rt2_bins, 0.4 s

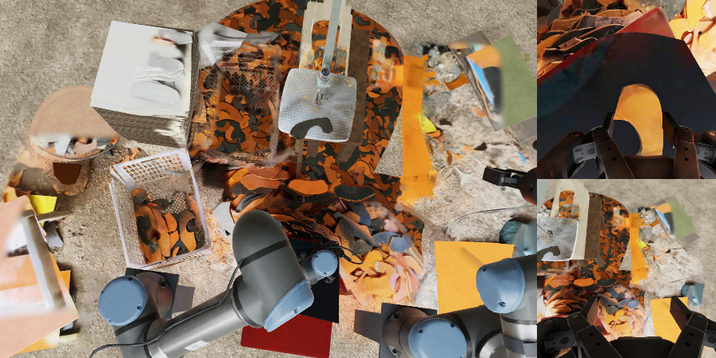R 376 -449 422, 47 -1 -88, 0 -100 1, 87. L 167 -120 -247, 0 0 -100, -52 -86 0, 61. Camera 61 32 1258, 27 4 -96, 13 -99 0

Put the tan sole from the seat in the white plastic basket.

0 128 128 128 128 128 128 2 138 151 172 128 128 137 116
